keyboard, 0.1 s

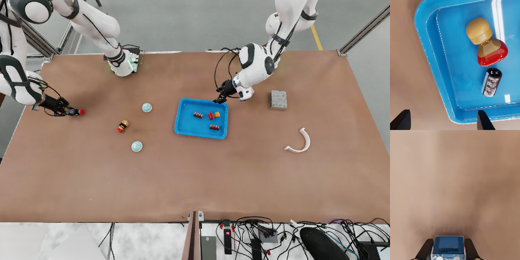R -853 923 454, 27 96 1, -5 1 100, 37. L 117 797 491, -51 85 12, -28 -4 -96, 75. Camera 948, -1 94 33, 100 1 0

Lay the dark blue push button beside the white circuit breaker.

R> x37 L> a21 r3 s3 q3 x1
